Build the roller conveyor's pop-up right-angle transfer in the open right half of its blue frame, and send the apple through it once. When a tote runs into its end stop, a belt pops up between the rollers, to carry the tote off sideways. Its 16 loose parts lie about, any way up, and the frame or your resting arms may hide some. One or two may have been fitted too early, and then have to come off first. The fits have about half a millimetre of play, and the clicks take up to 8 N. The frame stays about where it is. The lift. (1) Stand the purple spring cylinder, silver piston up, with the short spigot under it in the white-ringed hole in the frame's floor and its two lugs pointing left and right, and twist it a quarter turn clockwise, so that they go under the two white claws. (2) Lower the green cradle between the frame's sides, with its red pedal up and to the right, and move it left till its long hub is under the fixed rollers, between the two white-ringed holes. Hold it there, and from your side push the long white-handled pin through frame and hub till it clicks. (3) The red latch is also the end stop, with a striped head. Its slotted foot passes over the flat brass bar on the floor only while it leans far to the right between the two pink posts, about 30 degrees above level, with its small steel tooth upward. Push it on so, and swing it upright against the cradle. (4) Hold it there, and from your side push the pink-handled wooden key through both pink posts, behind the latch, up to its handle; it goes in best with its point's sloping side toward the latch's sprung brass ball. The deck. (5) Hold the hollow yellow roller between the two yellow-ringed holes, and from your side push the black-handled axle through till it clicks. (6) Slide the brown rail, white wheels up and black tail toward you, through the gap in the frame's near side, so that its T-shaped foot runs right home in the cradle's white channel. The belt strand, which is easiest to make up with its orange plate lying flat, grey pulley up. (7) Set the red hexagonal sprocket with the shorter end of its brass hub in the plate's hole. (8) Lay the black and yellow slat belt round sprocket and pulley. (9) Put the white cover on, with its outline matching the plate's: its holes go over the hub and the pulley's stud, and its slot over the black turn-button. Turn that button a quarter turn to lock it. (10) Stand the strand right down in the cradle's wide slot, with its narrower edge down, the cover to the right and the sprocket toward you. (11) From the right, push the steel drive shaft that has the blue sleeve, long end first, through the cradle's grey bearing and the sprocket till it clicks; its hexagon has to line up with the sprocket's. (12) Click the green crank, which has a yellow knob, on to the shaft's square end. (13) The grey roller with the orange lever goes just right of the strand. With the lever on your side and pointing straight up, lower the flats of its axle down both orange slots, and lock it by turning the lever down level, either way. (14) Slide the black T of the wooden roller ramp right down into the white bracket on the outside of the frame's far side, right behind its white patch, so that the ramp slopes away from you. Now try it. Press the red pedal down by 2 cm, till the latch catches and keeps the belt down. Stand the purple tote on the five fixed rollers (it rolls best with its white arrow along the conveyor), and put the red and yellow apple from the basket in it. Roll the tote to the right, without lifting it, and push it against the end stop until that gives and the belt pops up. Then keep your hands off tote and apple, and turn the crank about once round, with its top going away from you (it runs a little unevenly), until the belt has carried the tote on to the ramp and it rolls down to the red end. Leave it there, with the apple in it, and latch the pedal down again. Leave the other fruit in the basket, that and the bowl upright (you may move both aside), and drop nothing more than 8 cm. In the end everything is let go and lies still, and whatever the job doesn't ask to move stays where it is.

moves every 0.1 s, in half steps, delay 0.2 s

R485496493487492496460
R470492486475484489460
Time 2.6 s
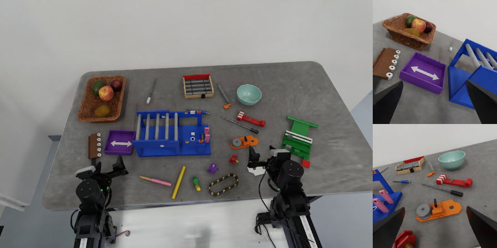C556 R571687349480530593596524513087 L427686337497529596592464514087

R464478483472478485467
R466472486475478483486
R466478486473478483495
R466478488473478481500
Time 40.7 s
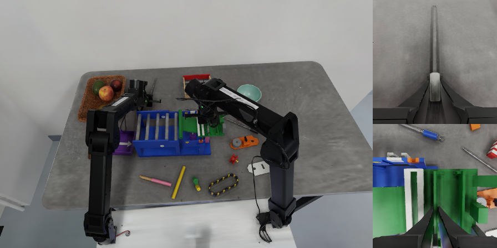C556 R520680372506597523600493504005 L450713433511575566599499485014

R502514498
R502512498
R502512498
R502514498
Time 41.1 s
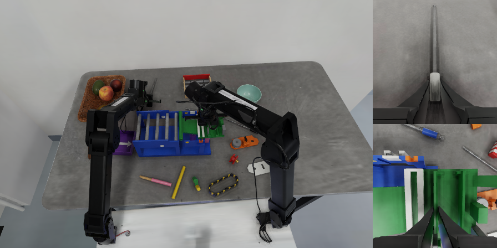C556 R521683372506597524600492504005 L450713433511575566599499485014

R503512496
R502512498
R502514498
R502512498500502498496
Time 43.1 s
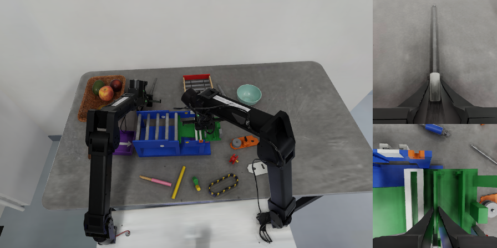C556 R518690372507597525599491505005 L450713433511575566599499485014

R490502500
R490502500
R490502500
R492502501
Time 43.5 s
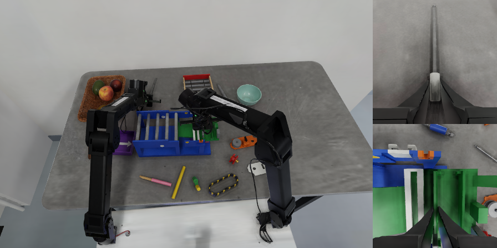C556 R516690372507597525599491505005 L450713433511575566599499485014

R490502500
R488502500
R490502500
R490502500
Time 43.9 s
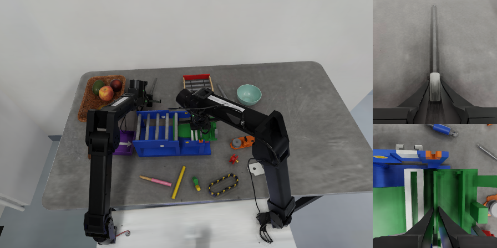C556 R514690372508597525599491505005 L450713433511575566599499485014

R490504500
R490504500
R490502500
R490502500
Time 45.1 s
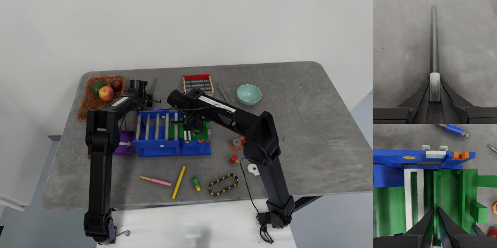C556 R507690372508597525599491505005 L450713433511575566599499485014

R490504500
R490504500
R490502500
R490502498
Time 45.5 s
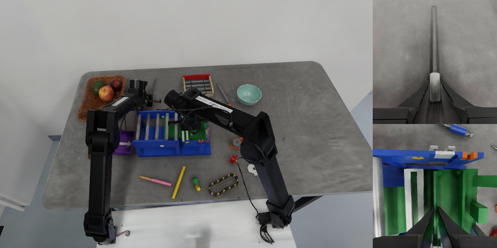C556 R504690372507597525599491505005 L450713433511575566599499485014

R492504499
R494510499501502504496
R496514499501502506496
R496516499498502510496
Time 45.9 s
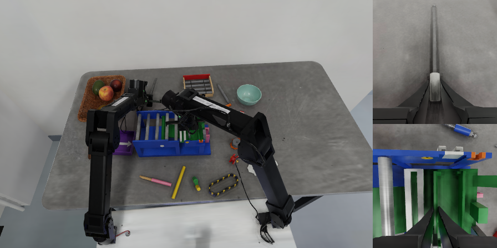C556 R502690372507596525600491505005 L450713433511575566599499485014

R494512499498502514496
R496508499498502510496
R498504500
hold
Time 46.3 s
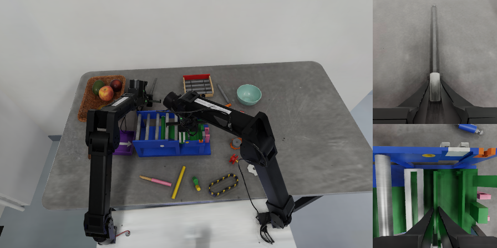C556 R501693371502597525600496504005 L450713433511575566599499485014

hold
hold
L500476500
L500452500
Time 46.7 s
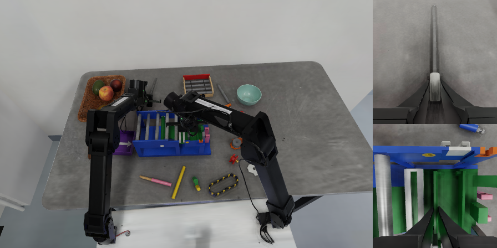C556 R501693371502597525600497504005 L450713433511575566599499485014

L498416502503500505490
L496384511511500508490
L493362515516498513490
L492358509515498517490
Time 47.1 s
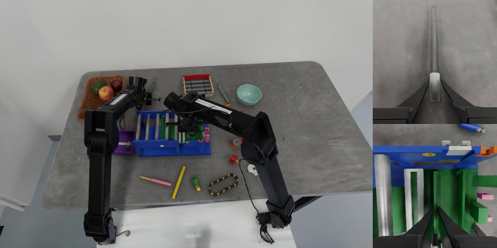C556 R501693371501597525600498504005 L449706432509576564599501485014

L490362498513498519490
L489364492511498516490
L491366482511496516490
L492366474511496516490
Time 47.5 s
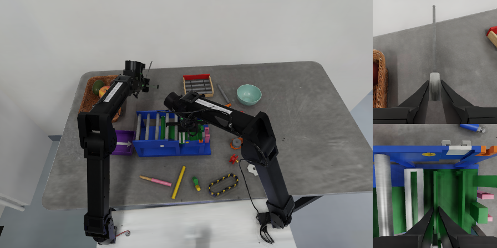C556 R501693371501597525600498504005 L448683434502571570598511486014

L500368465512496514490
L502370458512496510490
L512378447511494506490
L521382441511494504490
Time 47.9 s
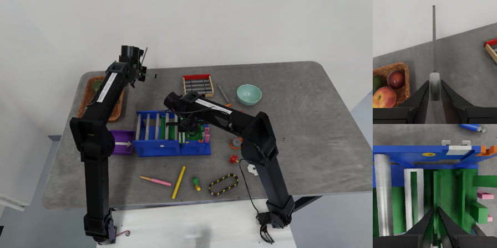C556 R501693371501597525600498504005 L447660429494567574597521488014

L532390433510494500490
L538396426509492496490
L543408418508492489490
L548416413508492487490
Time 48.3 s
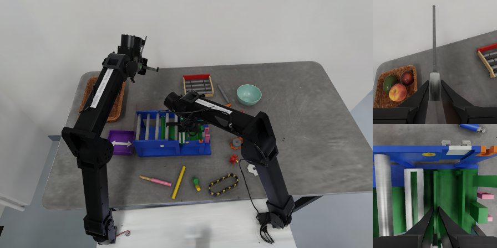C556 R501693371501597525600498504005 L452641418491563577597524491014

L544434423507492485490
L539450432505492485490
L534458437505492485490
L520466459504494489490
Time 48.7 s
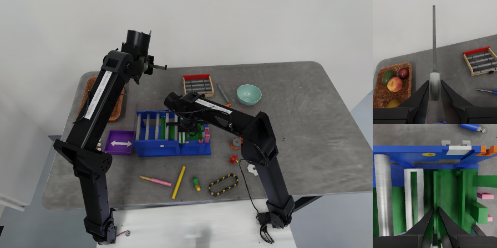C556 R501693371501597525600498504005 L462628403493562578598518494014

L520470457504494487490
L524472447505494485490
L534466437505496483490
L522466455504496487490
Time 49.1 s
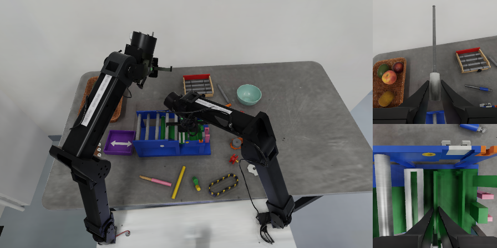C556 R501693371501597525600498504005 L468625395496562578599511497014

L511476463502494490490
L509482463502494490490
L511478463504494489490
L507476471506494489490
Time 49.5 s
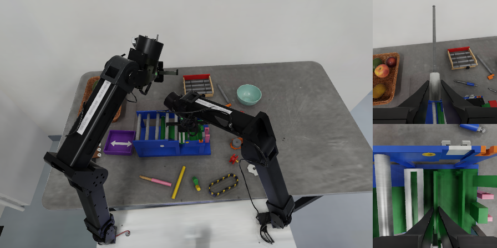C556 R501693371501597525600498504005 L473622386500563578600504497014

L504482476503496492490
L502484480503496494490
L501484482503496494490
L501482484505496495490
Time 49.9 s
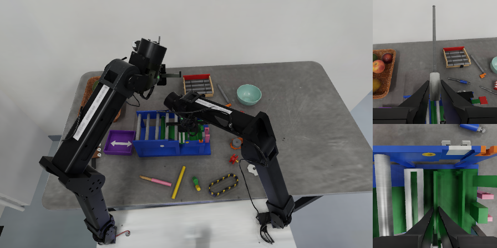C556 R501693371501597525600498504005 L476620381502563578600500498014

L499482484505496495490
L499482484505496495490
L498484487505496495490
L495486493503496496490
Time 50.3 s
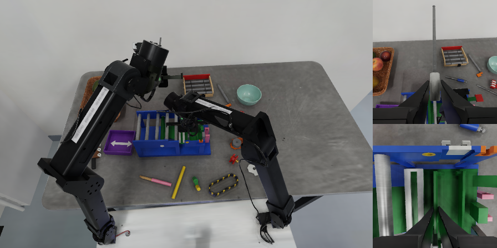C556 R501693371501597525600498504005 L477619378503562578600497499014

L492486497
L492486497
L492486497505498497490
L494484499507498497490
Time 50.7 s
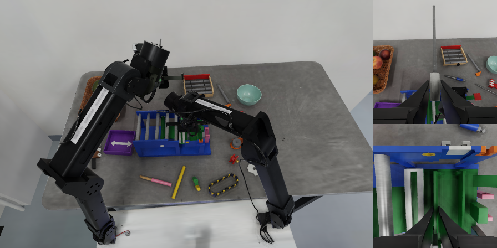C556 R501693371501597525600498504005 L478619377503563578600497499014

L496486501
L498494502
hold
hold
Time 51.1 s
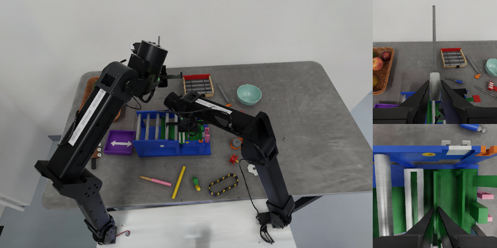C556 R501693371501597525600498504005 L477618377503561579600496500014

L511494474499498492490
L522490445499498486490
L530490426495498481490
L517496450496498487490
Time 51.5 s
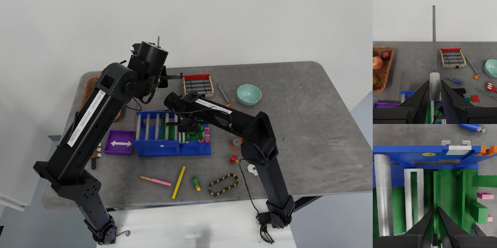C556 R501693371501597525600498504005 L478617375504561579600493500014

L513502450494496489490
L517504438495496485490
L522502423493498481490
L509498449496496487490
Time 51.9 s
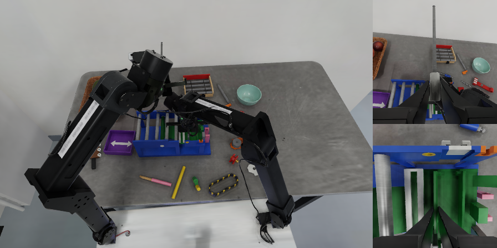C556 R501693371501597525600498504005 L483615364510561578598483502014

L507502450494496487490
L507508436493496484490
L510506421492496478490
L503502448495496485490
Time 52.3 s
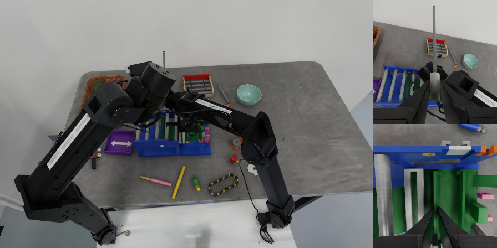C556 R501693371501597525600498504005 L486615352516562577596472503014

L499508451492496486490
L497512437491496482490
L500514421489496480490
L495506448495494485490
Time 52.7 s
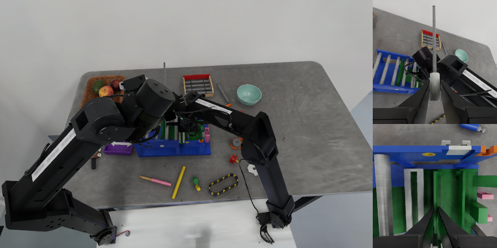C556 R501693371501597525600498504005 L488615341522563575592460506014

L488510451492494486490
L489520439489496484490
L485522424487496479490
L484512452492494486490
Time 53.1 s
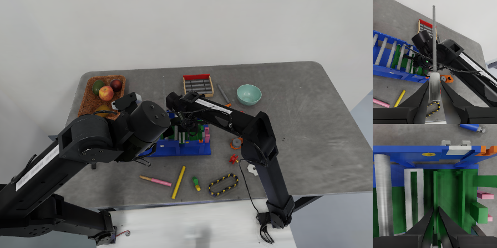C556 R501693371501597525600498504005 L488616329529563572586450509014

L481520458492494486490
L479530447491494484490
L475534435488496477490
L481524460492494486490
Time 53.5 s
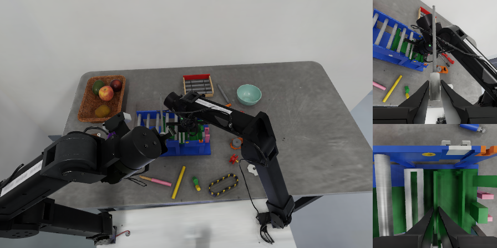C556 R501693371501597525600498504005 L486619318536564568579440514014

L480532466492496488490
L478548462492496488490
L476556451489498484490
L483534471494496489490
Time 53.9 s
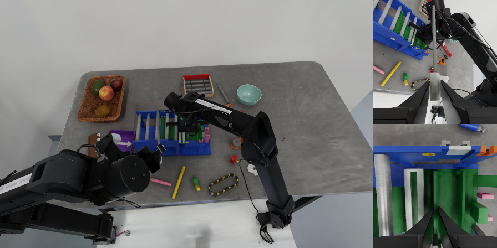C556 R501693371501597525600498504005 L483624310541564565572434519014

L491540484
L494558487
L495572481502502502490
L496544489
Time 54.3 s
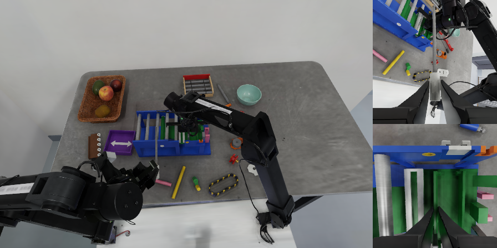C556 R501693371501597525600498504005 L481635302546564562567430524014

L499544496505502505490
L502560500508502510490
L502576498510504514490
L500546500508504510490
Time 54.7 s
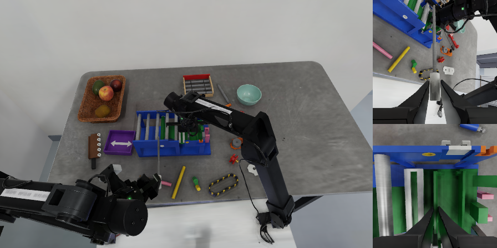C556 R501693371501597525600498504005 L482646300545564562569431522014

L499544504510504512490
L497558508513504517490
L494574509513506521490
L497546508510506514490
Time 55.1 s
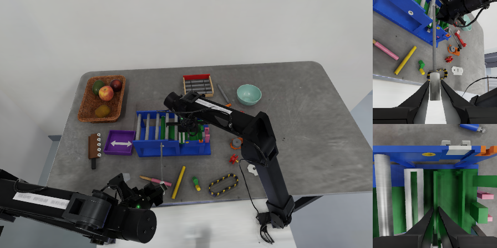C556 R501693371501597525600498504005 L483658300542565564573434519014

L494544511510506514490
L490558512513506519490
L483574515514506525490
L490546512511504516490
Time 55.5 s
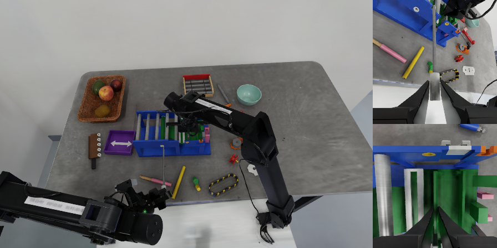C556 R501693371501597525600498504005 L482669301538565565579440513014

L486540512509504516490
L483542513509504516490
L477548512509506518490
L484538509508506514490
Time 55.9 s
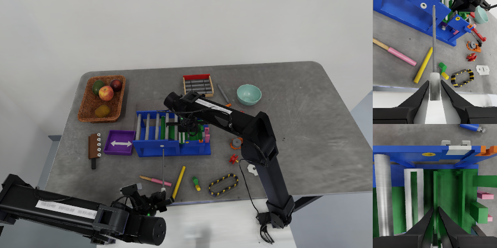C556 R501693371501597525600498504005 L481680302533566568585448509014

L486528510508504512490
L488518508506502509490
L490512512506502509490
L489508516504502509490
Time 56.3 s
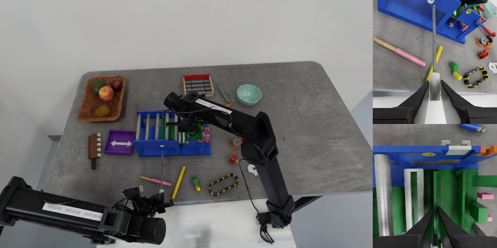C556 R501693371501597525600498504005 L478687303531566568588453506014

L489508518505502507490
L489508514503502507490
L492510513503504509490
L492510511503504509490
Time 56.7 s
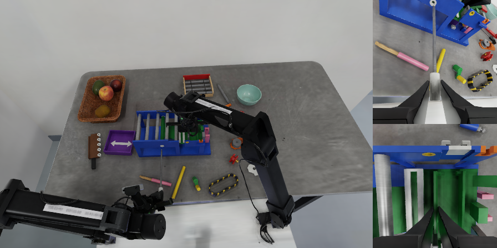C556 R501693371501597525600498504005 L477689306529565570589455505014

L493508507501504506490
L493504503
L496502501
L496502499
